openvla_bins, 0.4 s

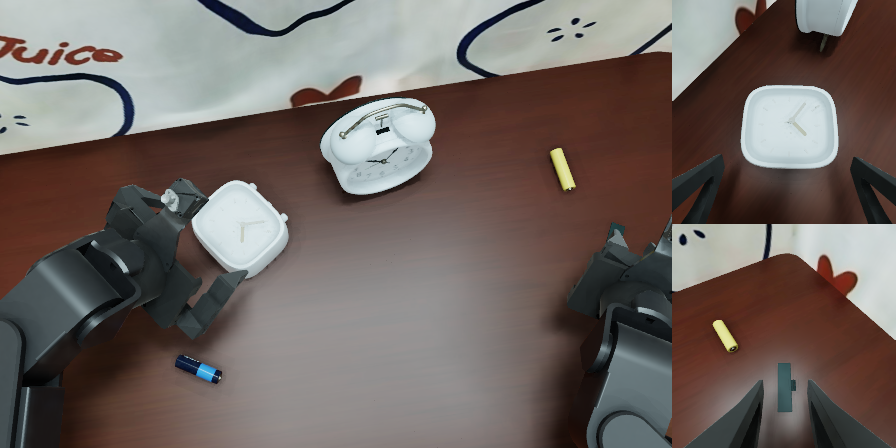R 302 24 703, 31 -56 77, 93 36 -11, 34. L -135 20 703, 46 -24 85, 71 68 -20, 99. Camera 739, 0 -30 -96

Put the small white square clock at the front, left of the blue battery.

128 128 128 128 128 128 90 141 122 150 128 130 131 254
